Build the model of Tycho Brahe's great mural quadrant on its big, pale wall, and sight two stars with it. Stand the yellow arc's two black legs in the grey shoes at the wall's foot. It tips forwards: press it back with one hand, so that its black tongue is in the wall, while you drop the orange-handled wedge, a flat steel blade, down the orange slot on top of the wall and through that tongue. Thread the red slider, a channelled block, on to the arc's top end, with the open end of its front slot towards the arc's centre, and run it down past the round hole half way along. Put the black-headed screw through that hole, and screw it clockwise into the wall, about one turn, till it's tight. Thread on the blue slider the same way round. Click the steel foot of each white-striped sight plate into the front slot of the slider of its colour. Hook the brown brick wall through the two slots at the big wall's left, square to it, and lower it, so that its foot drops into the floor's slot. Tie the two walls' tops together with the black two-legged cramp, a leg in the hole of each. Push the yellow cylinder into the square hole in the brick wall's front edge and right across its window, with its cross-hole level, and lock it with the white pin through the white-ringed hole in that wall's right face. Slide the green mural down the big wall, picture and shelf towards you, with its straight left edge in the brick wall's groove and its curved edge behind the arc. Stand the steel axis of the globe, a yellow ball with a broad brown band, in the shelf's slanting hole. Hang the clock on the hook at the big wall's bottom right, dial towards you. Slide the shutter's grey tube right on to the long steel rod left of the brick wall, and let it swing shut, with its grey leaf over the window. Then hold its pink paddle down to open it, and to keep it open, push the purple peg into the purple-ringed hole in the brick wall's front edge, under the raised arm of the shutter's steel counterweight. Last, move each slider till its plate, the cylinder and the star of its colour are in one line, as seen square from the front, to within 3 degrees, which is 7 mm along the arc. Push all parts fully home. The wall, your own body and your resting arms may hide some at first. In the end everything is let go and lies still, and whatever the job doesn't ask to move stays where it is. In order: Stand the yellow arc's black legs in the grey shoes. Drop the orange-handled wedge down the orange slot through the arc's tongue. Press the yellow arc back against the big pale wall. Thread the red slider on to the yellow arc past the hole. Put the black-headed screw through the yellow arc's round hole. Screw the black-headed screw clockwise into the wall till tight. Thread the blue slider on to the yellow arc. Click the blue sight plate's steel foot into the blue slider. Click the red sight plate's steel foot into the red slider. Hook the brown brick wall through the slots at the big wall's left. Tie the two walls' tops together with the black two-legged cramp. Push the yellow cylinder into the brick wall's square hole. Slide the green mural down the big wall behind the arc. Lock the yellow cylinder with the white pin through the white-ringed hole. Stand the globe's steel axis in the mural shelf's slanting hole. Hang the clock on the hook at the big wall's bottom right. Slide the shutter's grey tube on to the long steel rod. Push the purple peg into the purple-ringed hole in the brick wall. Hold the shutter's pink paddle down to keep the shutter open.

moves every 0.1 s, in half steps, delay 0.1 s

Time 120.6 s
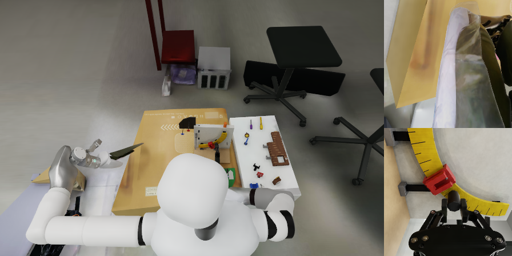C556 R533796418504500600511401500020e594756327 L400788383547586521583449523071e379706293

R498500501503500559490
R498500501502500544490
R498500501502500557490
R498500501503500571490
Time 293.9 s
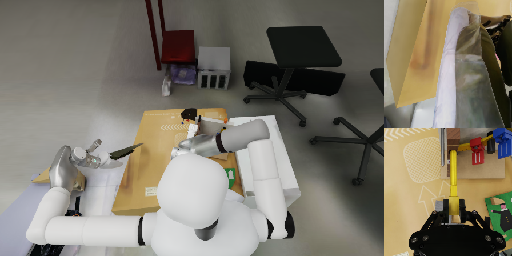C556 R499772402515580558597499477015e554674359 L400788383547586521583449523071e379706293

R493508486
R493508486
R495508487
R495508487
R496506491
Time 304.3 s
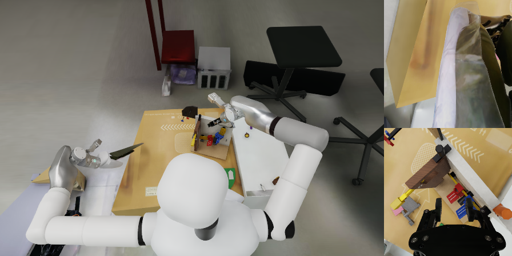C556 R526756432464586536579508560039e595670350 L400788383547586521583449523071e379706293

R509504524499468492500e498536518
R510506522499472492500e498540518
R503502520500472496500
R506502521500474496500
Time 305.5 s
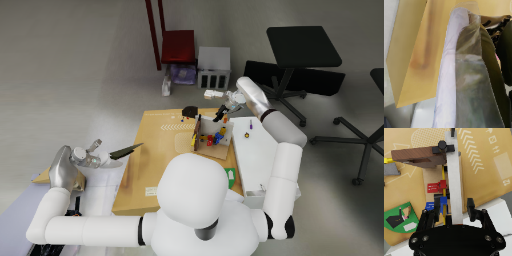C556 R530757442461591513533501594042e584683360 L400788383547586521583449523071e379706293

R497502510501490497500
R495500504
R496498500
R496500500
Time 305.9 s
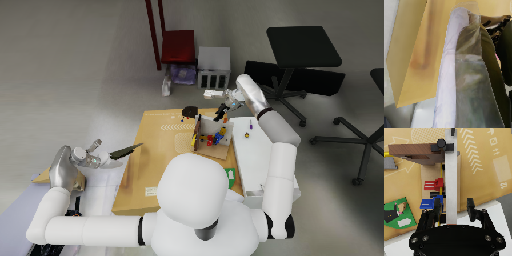C556 R531757443462592512529500596042e580685361 L400788383547586521583449523071e379706293

R496498500
R496498500
R496498500
R496498500
R496498500
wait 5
R490518502
R484534504
R485536501
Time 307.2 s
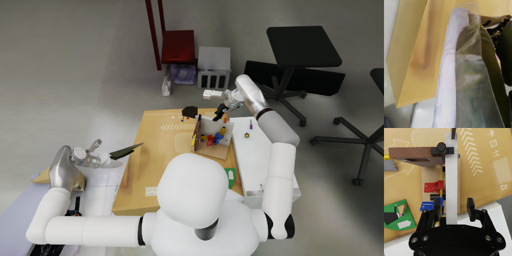C556 R528760443461591512529500596042e579686362 L400788383547586521583449523071e379706293

R490528502
R493524503
R494524502
R496520501
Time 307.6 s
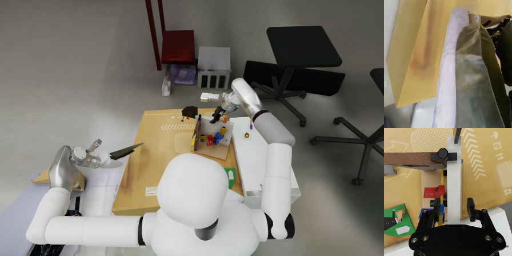C556 R526765444461591512529500596042e577689363 L400788383547586521583449523071e379706293

R499514503
R499512503
R499514503
R498514501
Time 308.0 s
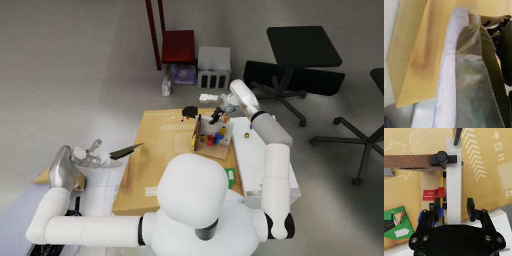C556 R525767444461591512529500596042e576691363 L400788383547586521583449523071e379706293

R500514500
R500510500
R503508501499500498460
R503504501499500498460
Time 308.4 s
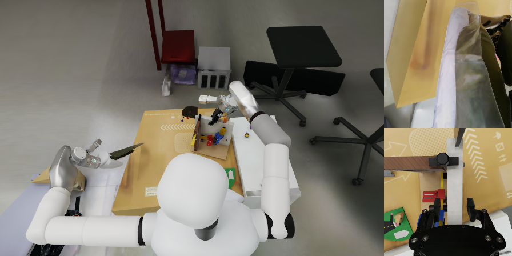C556 R524768444461591512529500596029e575692363 L400788383547586521583449523071e379706293

R502504499500500500471
R502504499500500500481
R502502499500500500481
R502502499500500500481
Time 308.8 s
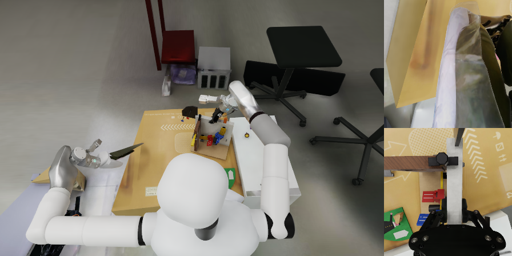C556 R524768444461591512529500596020e575692363 L400788383547586521583449523071e379706293

R503504501
R502502499
R502502499
R502502499
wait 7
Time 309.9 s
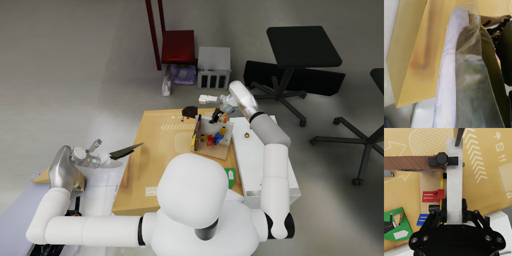C556 R524768444461591512529500596020e575692363 L400788383547586521583449523071e379706293

hold
R502498499
R502494499
R502490499
R502488499
R503488501
R501490502
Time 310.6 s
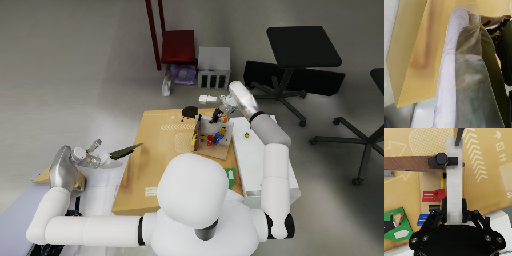C556 R524768444461591512529500596020e575692363 L400788383547586521583449523071e379706293

R501490502
R501490502
R501490502
R501490502
R501490502
R501490504
R501490504
R501490502
R501490502
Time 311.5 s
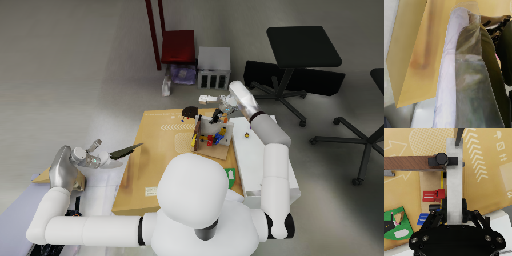C556 R524768444461591511529500596020e575691363 L400788383547586521583449523071e379706293

R501490504
R501490504
R501482502
R501476502
R501476504
R498478507
R499478509
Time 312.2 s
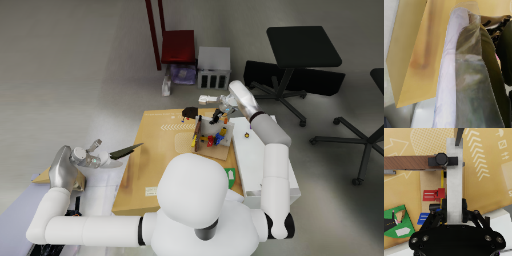C556 R525768443462592510529501596020e575691363 L400788383547586521583449523071e379706293

R499478509
R499478509
R499478509
R499478509
R497480510
R497480510
R497482510
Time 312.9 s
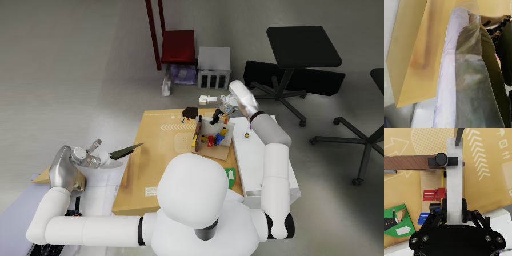C556 R525768443462592510528501596020e575691363 L400788383547586521583449523071e379706293

R497482510
R497482510
R495482510
R495482510
R495482510
R495482510
R495482510
R495482510
R494482500503496501490
R493480492503490501490
R493480486503488501490
R500500500500500500490
R500500500500500500490
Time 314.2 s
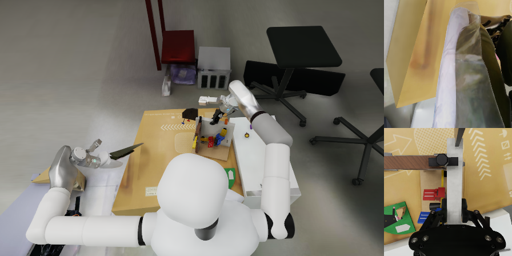C556 R525767441462592508523501597020e576690363 L400788383547586521583449523071e379706293

R503502518
R502502516
R500502511e493506503
R500504506
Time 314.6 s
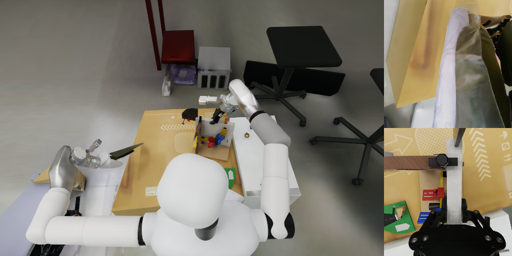C556 R525767442462592508523501597020e575691363 L400788383547586521583449523071e379706293

R500502506
R502502506
R501502502502500499490
R499500498
R500498494500498500490
R500496494500496500490
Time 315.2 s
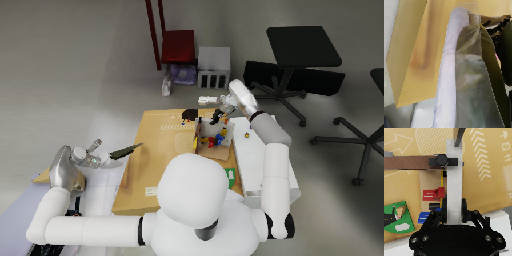C556 R525767441462592508523501597020e575690363 L400788383547586521583449523071e379706293

R499496492500494500490
R498496490502494499490
R500496494
hold
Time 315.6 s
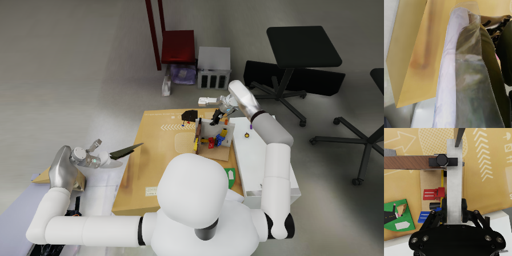C556 R525767440462592507520500598020e576689363 L400788383547586521583449523071e379706293

hold
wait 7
R499498496500498500490
R497498493500496500490
R496498489501494502490
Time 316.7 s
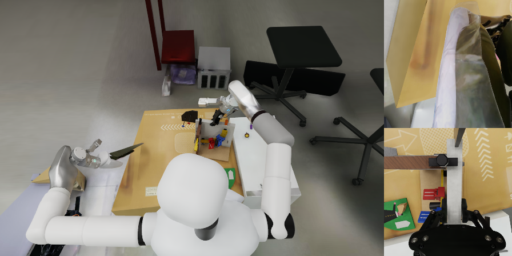C556 R525767439463593507519500598020e577689363 L400788383547586521583449523071e379706293

R500500500500500500490
R500500500500500500490
R500500513
R503500525
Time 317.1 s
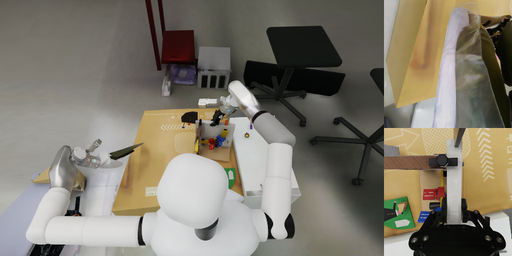C556 R525766438463593506516500599020e577689363 L400788383547586521583449523071e379706293

R501502532
R500502522e477518507
R495504508
R494504500
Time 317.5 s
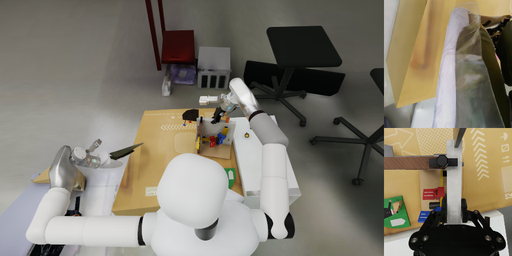C556 R526766442463593507517500599020e573692364 L400788383547586521583449523071e379706293

R494504500
R494506500
R494510500
R492512501
R493514498
R493514498498502501517
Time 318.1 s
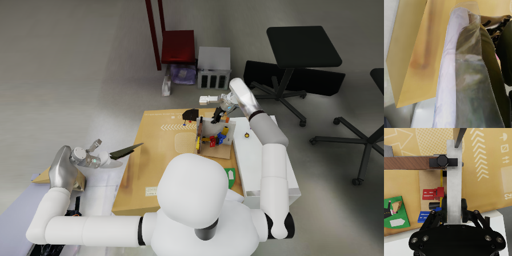C556 R526766443463593507517499599020e573692364 L400788383547586521583449523071e379706293

R493514498498502501517
R497516497498500501514
R500526487
R501530487496500495500
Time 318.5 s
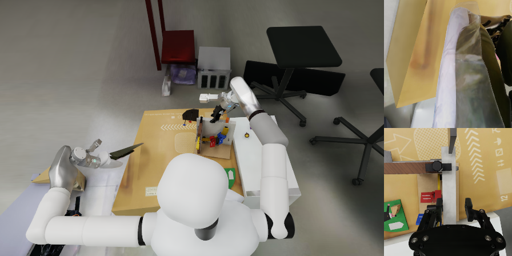C556 R525764444460591509518498598035e573691364 L400788383547586521583449523071e379706293

R501530487496500495500
R501528487494498496500
R504528488494498496500
R499532485
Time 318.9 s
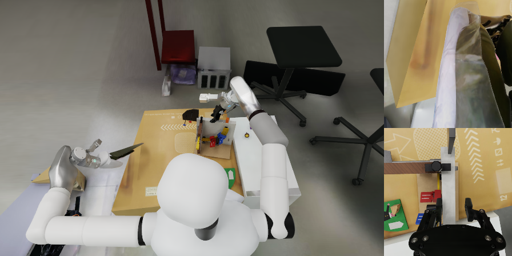C556 R525763445461592509518498598036e572691364 L400788383547586521583449523071e379706293

R499532485
R501532485
R501532485
R501532485
R501532485
R501532487
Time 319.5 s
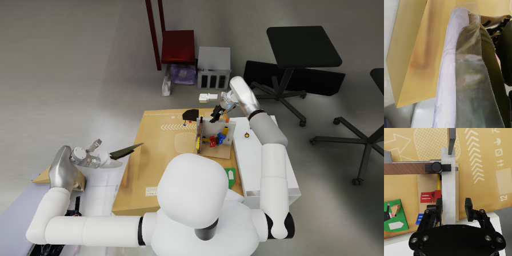C556 R525764444461592509518498598036e572692364 L400788383547586521583449523071e379706293

R502522489
R501520491
R501520491
R504518492
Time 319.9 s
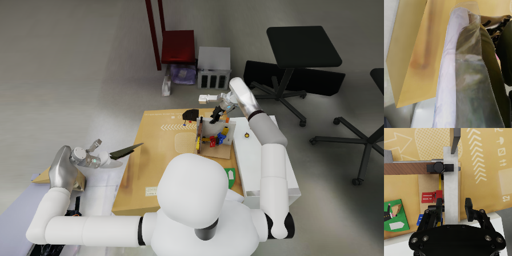C556 R525765444461592508518499598036e572692364 L400788383547586521583449523071e379706293

R500520489
R501520491
R501520491
R503518490
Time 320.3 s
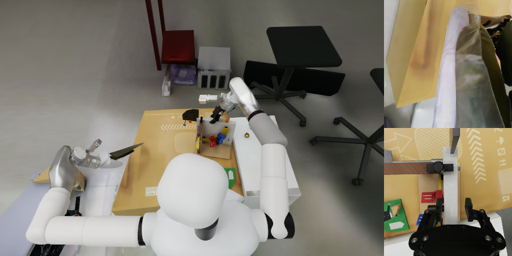C556 R525765444461592508518499598036e572692364 L400788383547586521583449523071e379706293

R501520491
R503520490
R504518492
R501518491
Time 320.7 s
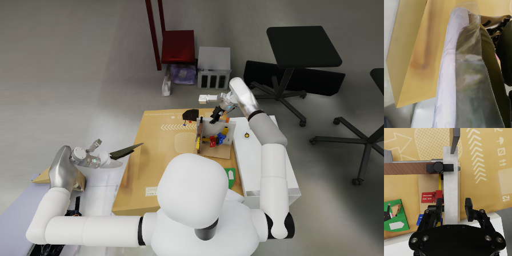C556 R525765444461592508518499598036e572692364 L400788383547586521583449523071e379706293

R504518492
R501518491
R501518491
R505524490
R508530488
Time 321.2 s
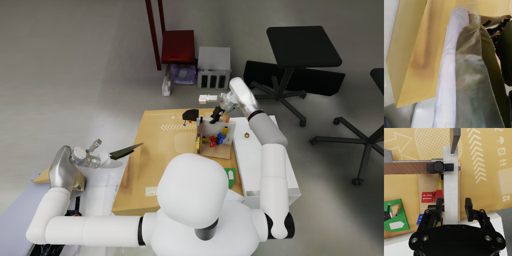C556 R525765444461592508518499598036e572692364 L400788383547586521583449523071e379706293

R512534487496498500500
R513532489
R513532489
R511530489
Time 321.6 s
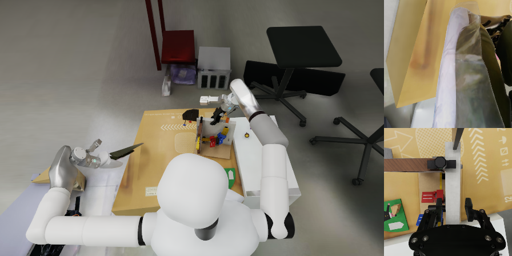C556 R526767443460591508517499599036e573693364 L400788383547586521583449523071e379706293

R512532487
R510532488
R508528488495500498464
R507524489496500500464
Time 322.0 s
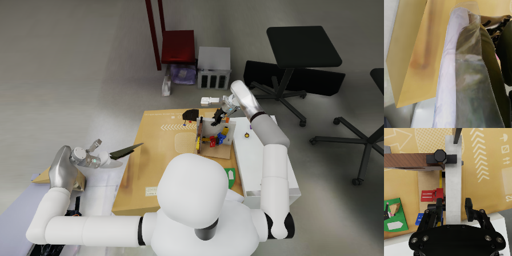C556 R527769443460591507517500599024e575693364 L400788383547586521583449523071e379706293

R505520490497500499476
R504520492497500497481
R504520492497500497481
R504520492497500497481
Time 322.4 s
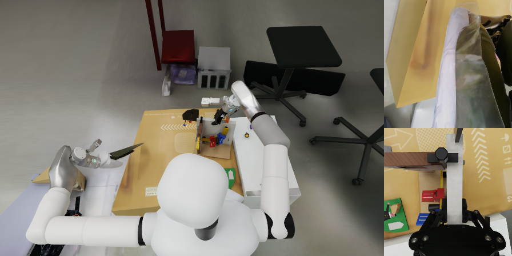C556 R527769442459591507517500599020e575693364 L400788383547586521583449523071e379706293

R504520492
R504520492
R505520492
R505520492
R504520492
R504520492
R504520492
R505520492
R505520492
R504520492
R504520492
R504520492
R505520492
R504514492
R502508495
R502504495
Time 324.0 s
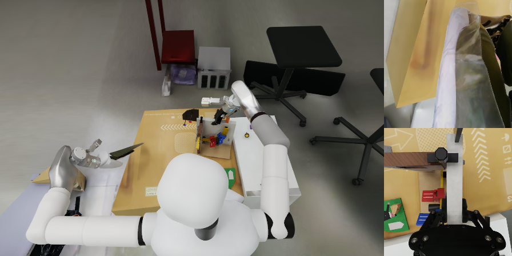C556 R527769442460591507517500599020e575693364 L400788383547586521583449523071e379706293

R500498496500498500490
R499494498
R500488500
R498484501
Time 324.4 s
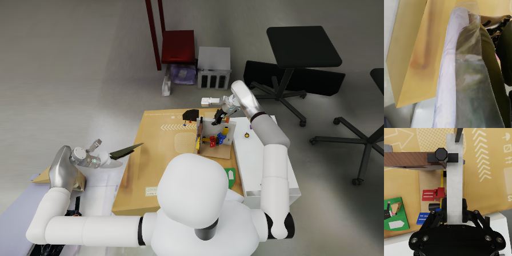C556 R528769442460592506516501599020e575693363 L400788383547586521583449523071e379706293

R496482501
R492482496501498504490
R490482491501496504490
R489482489503496503490
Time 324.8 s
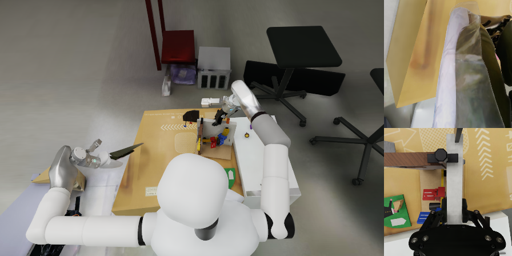C556 R528769440461592504515501599020e576692363 L400788383547586521583449523071e379706293

R487484488503494503490
R487484483501494504490e521494494
R487486483501494504490e521496494
R485486484500494504490
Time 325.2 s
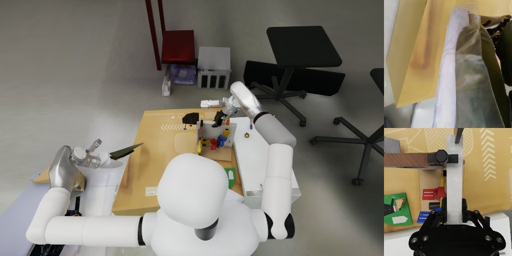C556 R527768438461592504512500599020e579690362 L400788383547586521583449523071e379706293

R500500500500500500490
R500500500
R500500513
R502500512
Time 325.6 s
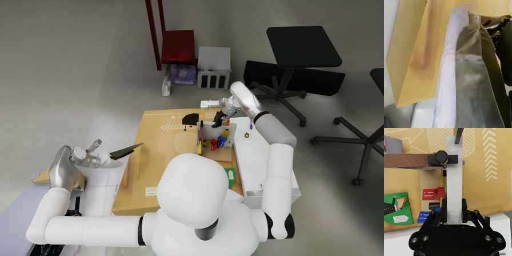C556 R527768437461592503511501599020e579690362 L400788383547586521583449523071e379706293

R502500510e494506502
R501500508
R500500506
R500500506
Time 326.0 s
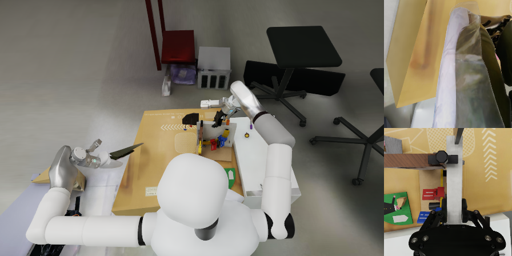C556 R527768437462592503510501599020e579690362 L400788383547586521583449523071e379706293

R500500506
R499498503503500501490
R497496497
R495494493
R493492492500498500490
R493494494
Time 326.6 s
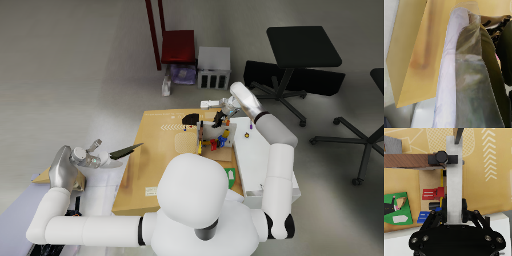C556 R527768436462592504511500599020e580689362 L400788383547586521583449523071e379706293

R490492491
R489490487501496502490
R488492490
R490492495
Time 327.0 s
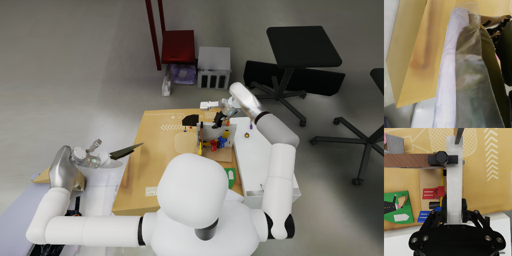C556 R527768435463593503509500600020e581688362 L400788383547586521583449523071e379706293

R491492499
R492492501
R492492501
R492492501
R492492501
R492492501
R492492501
R492492501
R492492501
R492492501
R494494502
R494494502
R494494502
R494494502
R494494502
R494494502
R494494502
R494494502
R494494502
R490492497
R486492492501498502490
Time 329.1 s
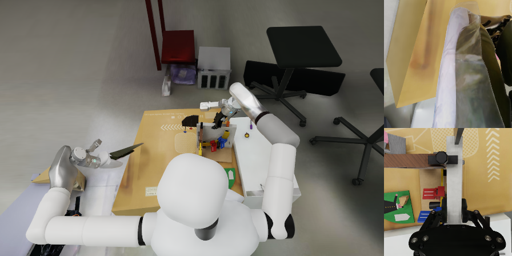C556 R527767434462593503508500600020e581688362 L400788383547586521583449523071e379706293

R500500500500500500490
R500500500
R506502511
R511504519
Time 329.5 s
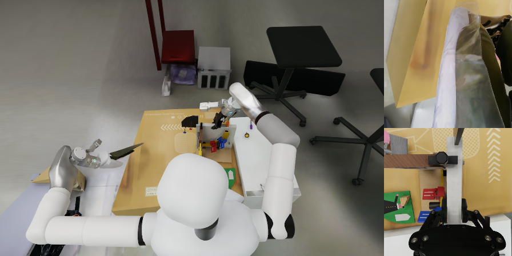C556 R526767434462592502507500600020e581688362 L400788383547586521583449523071e379706293

R516506526
R514506520e491512504
R511506511
R508506505
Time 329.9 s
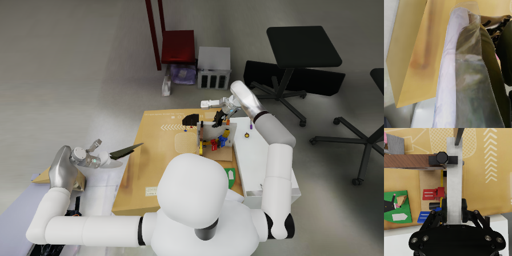C556 R527767437461592502507500600020e579690362 L400788383547586521583449523071e379706293

R508506504
R508506504
R506504498
R502502493
R498500490
R495498487499498498490
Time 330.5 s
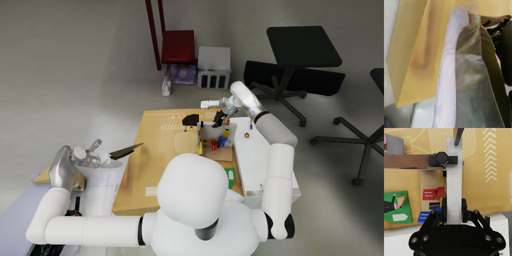C556 R527767436462592504509500600020e580689362 L400788383547586521583449523071e379706293

R494496485
R492496484
R493494486
R494492489500498500490
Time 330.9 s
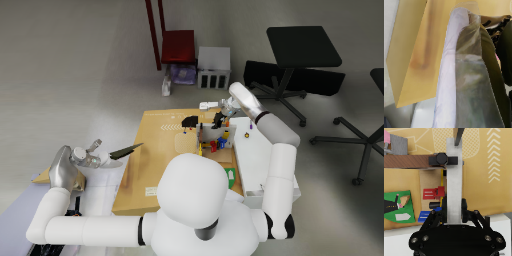C556 R526767433462593503507500600020e582687361 L400788383547586521583449523071e379706293

R495492491
R500500500
R500500500
R506504511
